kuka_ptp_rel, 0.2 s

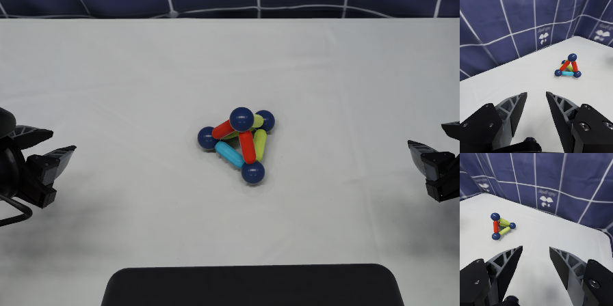R joints -110 -68 112 -130 -2 52 52, 381 -232 158, 68 40 -61, 51 -86 -1, 47. L joints 105 -68 -113 -125 12 48 -66, 382 238 149, 62 -45 -64, -59 -80 0, 34. Camera 4 3 854, 46 2 -89, 1 -100 -2

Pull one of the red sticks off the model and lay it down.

R: PTP_REL {A1 1.28, A2 1.30, A3 -1.87, A4 1.05, A5 0.00, A6 -0.77, A7 0.79}
R: GRIP(46.7)
L: PTP_REL {A1 -2.05, A2 2.01, A3 2.43, A4 1.97, A5 -0.08, A6 -0.90, A7 -1.32}
L: GRIP(33.3)
